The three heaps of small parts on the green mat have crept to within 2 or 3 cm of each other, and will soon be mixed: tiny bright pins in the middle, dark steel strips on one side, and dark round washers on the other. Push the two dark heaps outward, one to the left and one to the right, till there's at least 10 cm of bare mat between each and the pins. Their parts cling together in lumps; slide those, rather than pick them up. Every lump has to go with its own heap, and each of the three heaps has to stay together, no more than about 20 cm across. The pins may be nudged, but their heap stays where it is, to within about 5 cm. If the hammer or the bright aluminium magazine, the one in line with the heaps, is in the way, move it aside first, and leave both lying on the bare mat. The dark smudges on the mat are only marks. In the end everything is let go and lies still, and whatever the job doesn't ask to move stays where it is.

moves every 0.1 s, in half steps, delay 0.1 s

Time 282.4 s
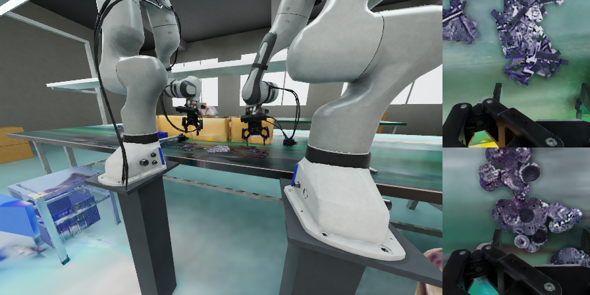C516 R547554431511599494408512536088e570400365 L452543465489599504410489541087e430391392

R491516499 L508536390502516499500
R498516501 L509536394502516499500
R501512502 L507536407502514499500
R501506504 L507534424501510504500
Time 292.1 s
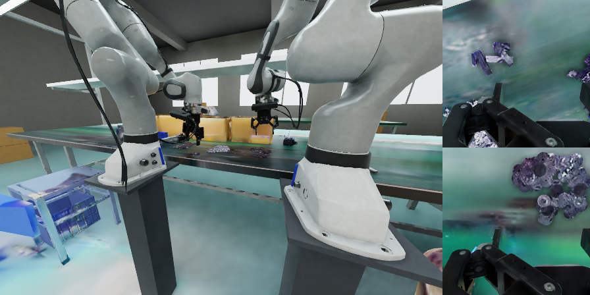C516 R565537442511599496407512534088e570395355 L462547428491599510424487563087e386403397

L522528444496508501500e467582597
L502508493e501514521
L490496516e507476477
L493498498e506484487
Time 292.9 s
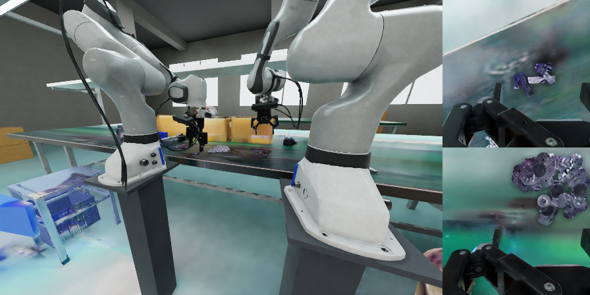C516 R565536442511599496407512534088e570395355 L467552419490599507427488568087e374420415

Le507490496
L498504501
L496510499
L496518499
L499524498
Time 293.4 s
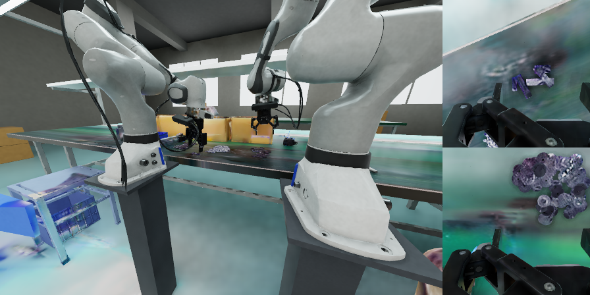C516 R565536442511599496407512534088e570395355 L466553419490599507427488568087e374420415

L502522499
L503518503
L503510503
L501506502e513490502
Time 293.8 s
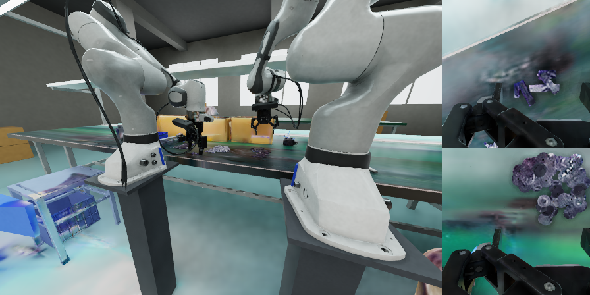C516 R565536442511599496407512534088e570395355 L466556419491599508428488568087e376421418

L497502503e507488496
L494500508
L488500515
L480500521
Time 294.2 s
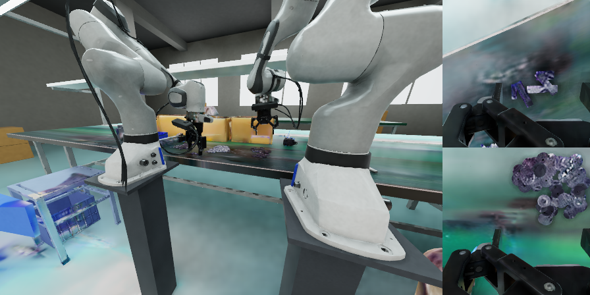C516 R565536442511599496407512534088e570395355 L465557420491599508427488568087e377420417

L471500528
L466500532
L464500533
L467500534
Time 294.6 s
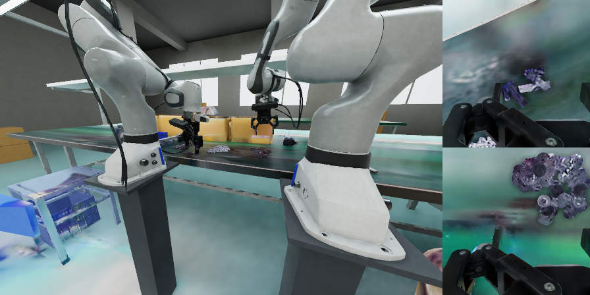C516 R565536442511599496407512534088e570395355 L459557426491599508427488568087e372419411

L467500534
L466502537
L460502538
L456504540e501486470
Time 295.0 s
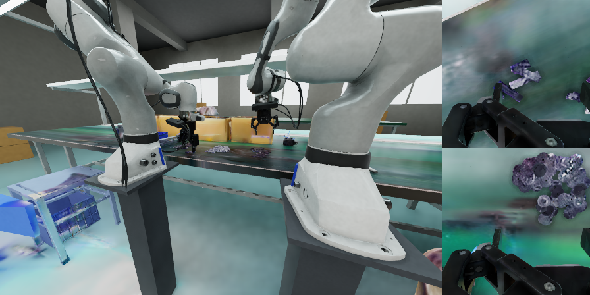C516 R565536442511599496407512534088e570395355 L453556433492599507427489567087e369418403

L500500500500500500500
L500500500
L509500489
hold
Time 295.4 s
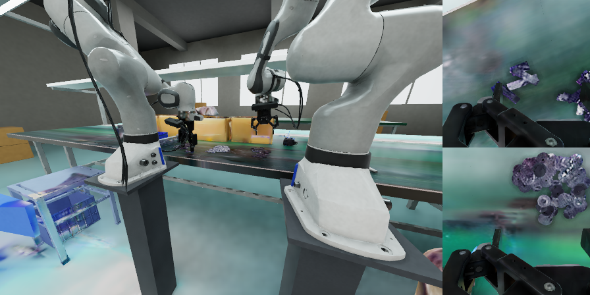C516 R565536442511599496407512534088e570395355 L452556433492599507427489568086e369417401

hold
Le491508499
Le491508499
hold
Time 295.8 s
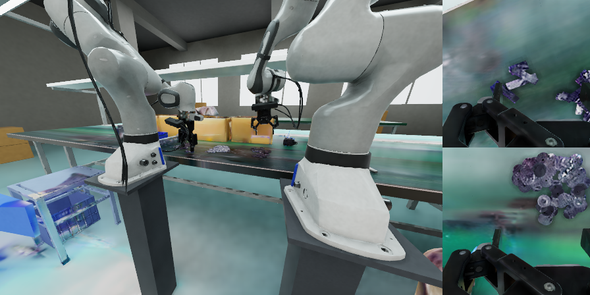C516 R565536442511599496407512534088e570395355 L452556433492599507427489567086e369417402

hold
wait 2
L500496500
L500494500
L505494490500496500500
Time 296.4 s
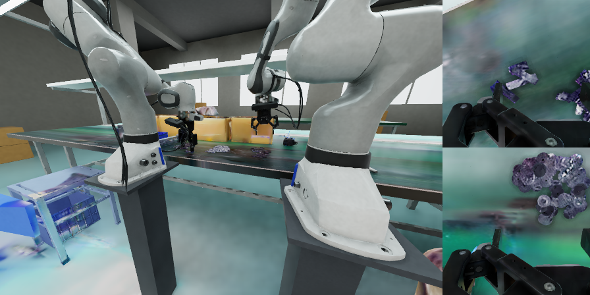C516 R565536442511599496407512534088e570395355 L452556433492599508427489567086e369418402

L512496479499492503500
L518498473501490502500
L519498475501490504500
L510504486
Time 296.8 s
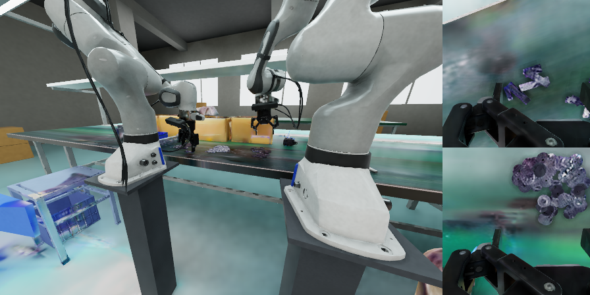C516 R565536442511599496407512534088e570395355 L455555429491599507423489563086e369418403

L503508497
L499508504
L501508502
L500506500
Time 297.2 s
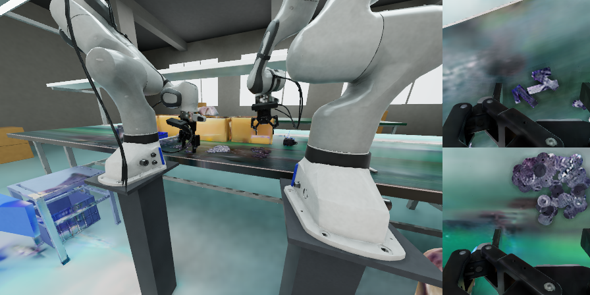C516 R565536442511599496407512534088e570395355 L455557428490599507423488562086e371418406

L500506500
L500500500
hold
L500498500
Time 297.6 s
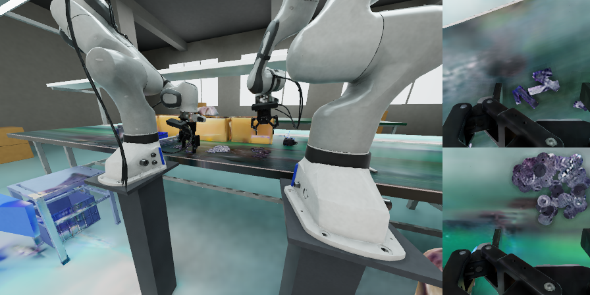C516 R565536442511599496407512534088e570395355 L455557428490599507423488562087e370418406

L498498501
L498496501
hold
L496498501
L495498504
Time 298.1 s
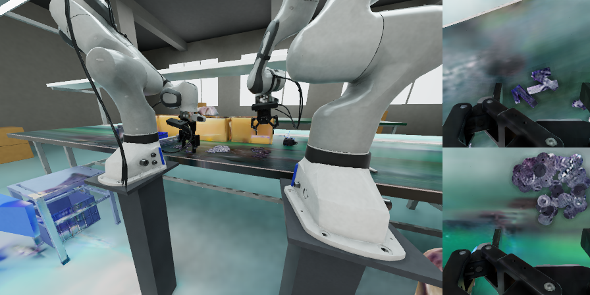C516 R565536442511599496407512534088e570395355 L455556428490599507422488562087e370418405

L489498510
L483498518
L477500525
L473500528
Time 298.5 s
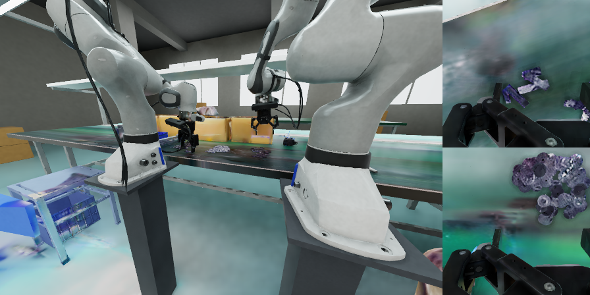C516 R565536442511599496407512534088e570395355 L453556430490599507422488562087e369418403

L466502530
L464502531
L465502528
L464502533
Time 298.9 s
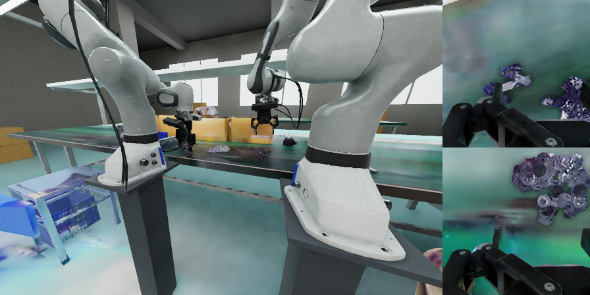C516 R565536442511599496407512534088e570395355 L448556436491599507422489562087e367418398

L466502532e505488484
L468502532e506488485
L473502526
L478502518
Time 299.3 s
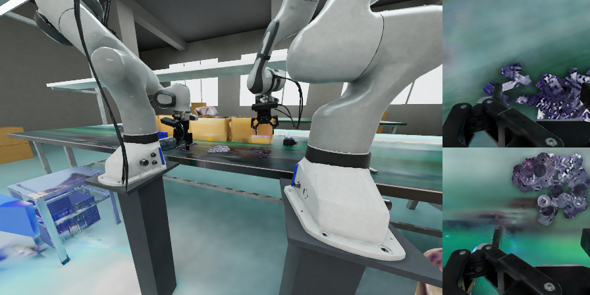C516 R565536442511599496407512534088e570395355 L443556441491599507422488562087e367417395

L487490506
L491478503
L503452516500494500500
L509436528500492500500
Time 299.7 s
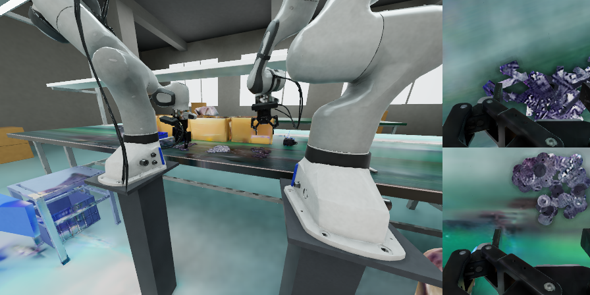C516 R565536442511599496407512534088e570395355 L441553443490599507422488561086e367416392

L516428566500486500500
L522432585498480501500
L529448606498476501500
L534462611499474503500
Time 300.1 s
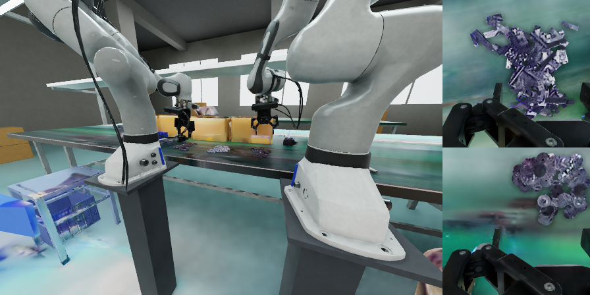C516 R565536442511599496407512534088e570395355 L444540457490599507415488551086e367415391

L531486606499476503500
L526498599498478501500
L519506570498484501500e545494561
L514504548500490500500e532496540
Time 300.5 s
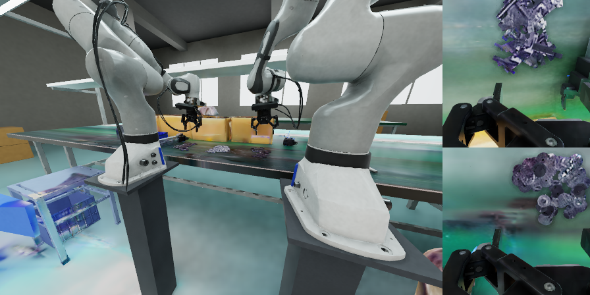C516 R565536442511599496407512534088e570395355 L449536478488599504408488536086e376414407

L509500520
L504498507
hold
hold
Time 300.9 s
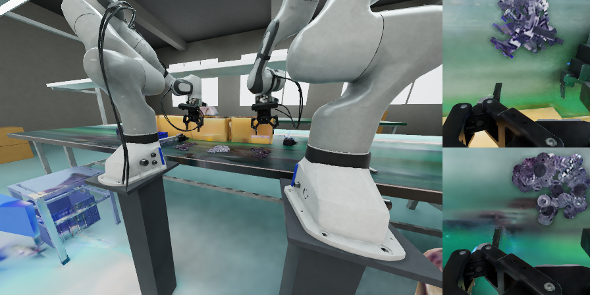C516 R565536442511599496407512534088e570395355 L450537483488599504406487533086e379413411

hold
hold
L501504485497504499500
L499510471497510499500
L493520441499518498500
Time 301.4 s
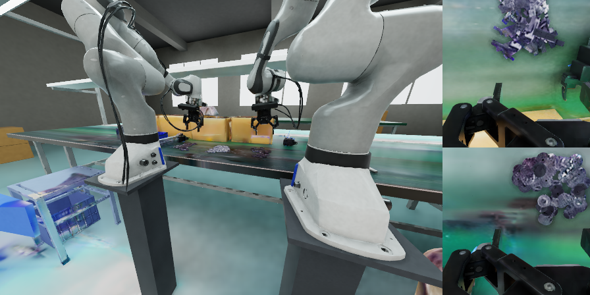C516 R565536442511599496407512534088e570395355 L451538480488599503408488536086e378413409

L490526423501524497500
L488534399501530497500
L486536395502534499500
L488536392502534499500
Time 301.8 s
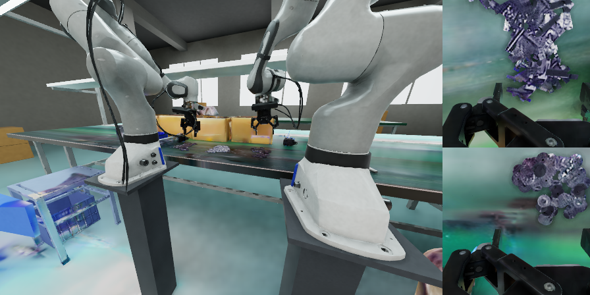C516 R565536442511599496407512534088e570395355 L448544460490599506418489556086e374413401

L488538394502534499500
L490534411501530497500
L491534421502526499500
L493528454500516500500
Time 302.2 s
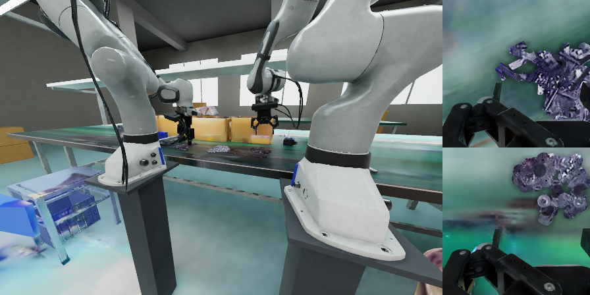C516 R565536442511599496407512534088e570395355 L447551442492599508431489571086e371413394

L495526472500508500500
L499520496
L500518500
L501510504
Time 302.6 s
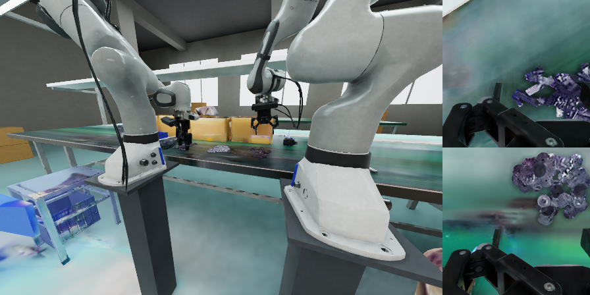C516 R565536442511599496407512534088e570395355 L446556437492599508435489575086e371412395

L499504504
L497502503e513490500
L495500504e512490498
L489500512
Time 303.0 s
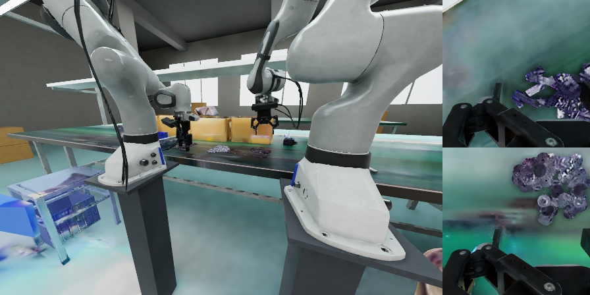C516 R565536442511599496407512534088e570395355 L446556437492599508435489575086e372412396

L487500517
L482500521
L480502521
L477502526
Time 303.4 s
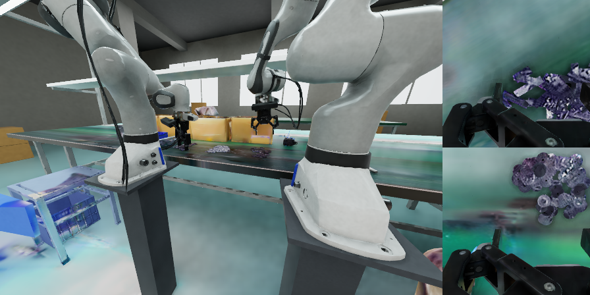C516 R565536442511599496407512534088e570395355 L443556440493599508435489575087e372412395

L474502530
L477500526
L482500521
L489494506
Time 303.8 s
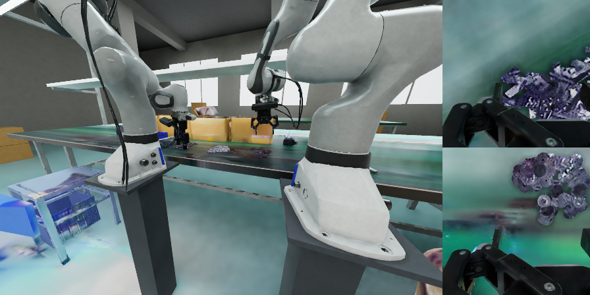C516 R565536442511599496407512534088e570395355 L440556444493599508435489575087e372412394

L496484499
L499466509501492502500
L504454518500484500500
L506448536501476502500
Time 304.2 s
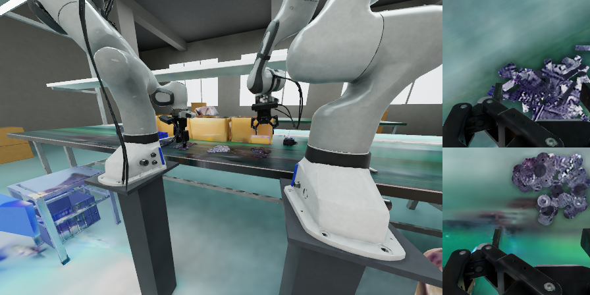C516 R565536442511599496407512534088e570395355 L440550447492599508431489571087e372411390

L506448544500470500500
L507460540501474502500
L505472528498480501500
L503488509498490501500
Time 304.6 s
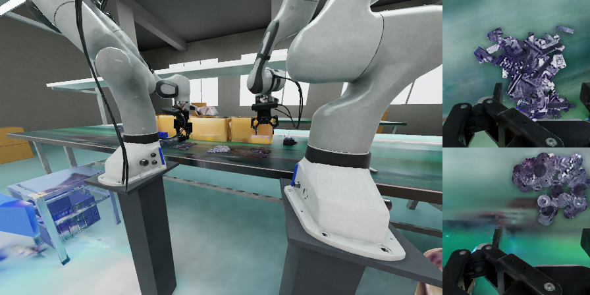C516 R565536442511599496407512534088e570395355 L441543454491599507420488558087e372410387

L502496506
hold
hold
hold
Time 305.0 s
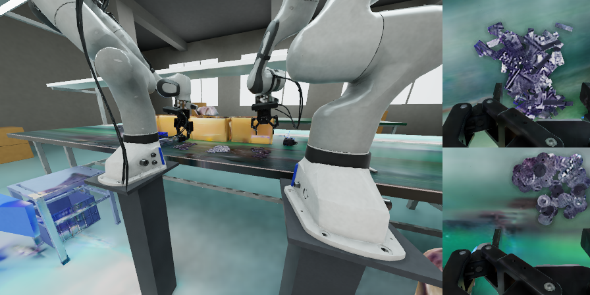C516 R565536442511599496407512534088e569395354 L441542455490599506418489556087e371411387

hold
R507486496 L496484508499496498500
R514472491501500502500 L490468516499492498500
R529444478502500506500 L478434528499488496500
R537428471503500508500 L474414536497486492500
R545412464503500509500 L470396544495482491500
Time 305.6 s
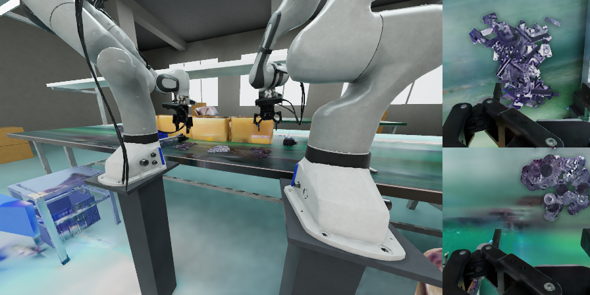C516 R569529440509600497406509534088e568393347 L439533460493600505414491550087e368413382

R544408462501498510500 L468392544493480492500
R541414465501498510500 L472396543494482494500
R538422469501500508500 L475404540494484496500
R527446479502500506500 L482432527496488495500
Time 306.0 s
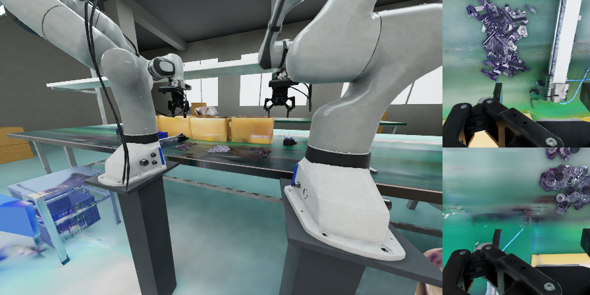C516 R579510433503600499406503534088e564390328 L433512469498600501407498537087e364417375

R520462485502500506500 L489452518497492497500
R508486493 L497480505e509490495
R503496497 L500492500e509490497
hold
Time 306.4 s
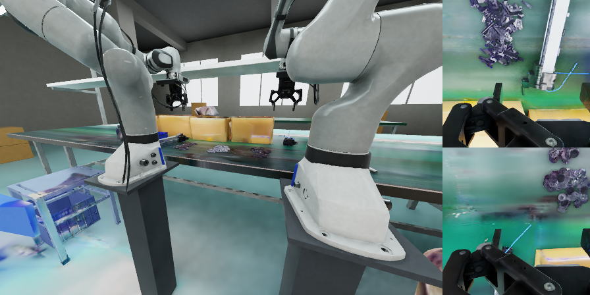C516 R582503430500600500406500534088e563390321 L430503473501600500405501533087e364417374

hold
hold
hold
hold
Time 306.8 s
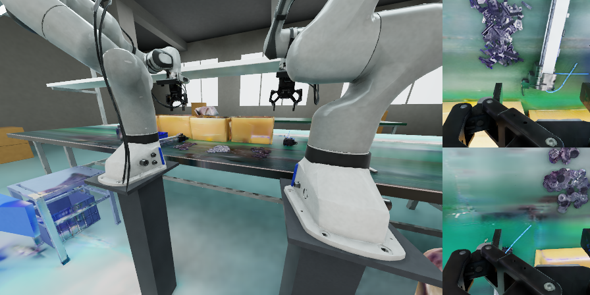C516 R582503430500600500406500534088e563390321 L430503473500600500406500533087e364416374

hold
hold
hold
hold
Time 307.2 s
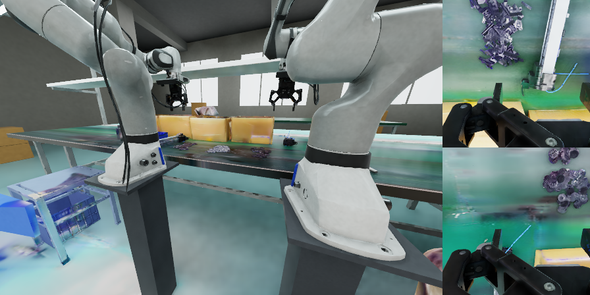C516 R582503430500600500406500534088e563390321 L430503473500600500406500533087e365416374

hold
hold
hold
hold
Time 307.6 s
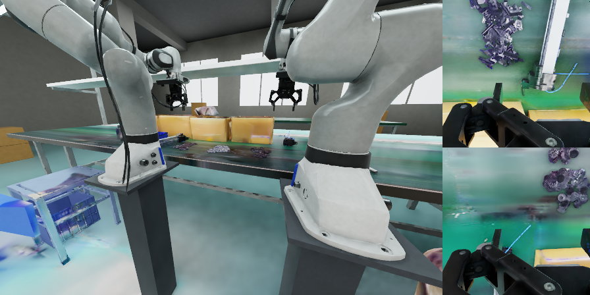C516 R582503430500600500406500534088e563390321 L430503473500600500406500533087e365416374

hold
hold
hold
hold
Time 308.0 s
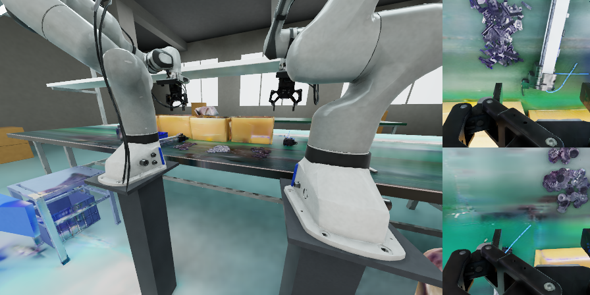C516 R582503430500600500406500534088e563390322 L430503473500600500406500533087e365416374

hold
hold
hold
hold
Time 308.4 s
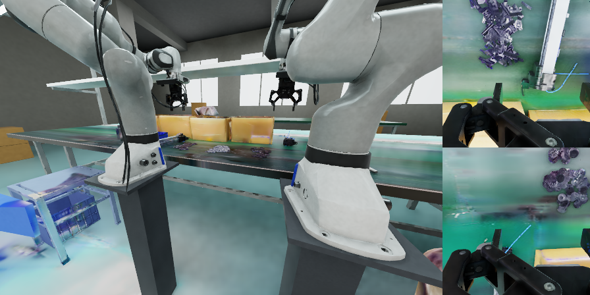C516 R582503430500600500406500534088e563390322 L430503473500600500406500533087e365416374

done
